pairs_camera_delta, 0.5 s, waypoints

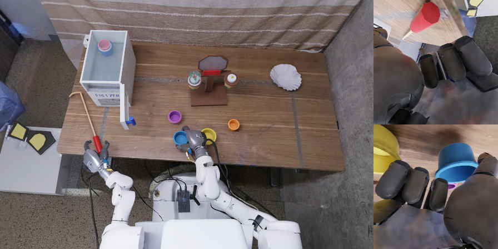R -23 74 1220, -44 17 88, -37 86 -35, 74, tips -59 -123 234, -61 -211 235, -22 -142 136, 2 -144 130, 17 -149 127. L -432 93 1210, -1 -41 91, -100 2 0, 63, tips -79 134 216, -80 209 217, -40 149 120, -16 154 117, 1 158 112. Camera 1221, 1 -38 -93

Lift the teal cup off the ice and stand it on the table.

R: rotation rx=+0.1 ry=+0.0 rz=+0.0 grip=-19 thumb thumb_x=+0 thumb_y=+0 thumb_z=+0 index index_x=+0 index_y=+0 index_z=+0 middle middle_x=+0 middle_y=+0 middle_z=+0 little little_x=+0 little_y=+0 little_z=+0 | L: position x=-22 y=+8 z=+7 rotation rx=-2.0 ry=-2.3 rz=-3.1 grip=-1 little little_x=+0 little_y=+0 little_z=+0
